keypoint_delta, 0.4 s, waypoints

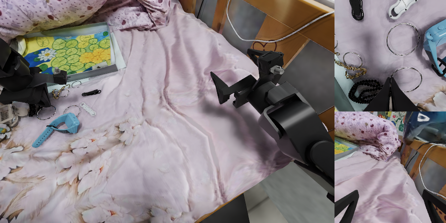R 158 261 274, -41 5 91, 85 -33 41, 99. L -351 366 228, -1 100 -4, 22 -4 -98, 2. Base. Camera 401, 0 87 48, 100 0 0

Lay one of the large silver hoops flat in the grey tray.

R500500500 L502474502503500502505501494 B500500500
